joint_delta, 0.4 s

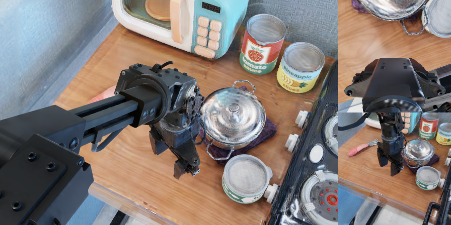R joints 1 5 33 3 53 21, 266 9 50, -3 1 -100, -38 -93 0, 39. Camera 27 -126 582, 48 28 -83, 50 -86 0

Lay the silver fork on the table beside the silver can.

R694593341495544673499
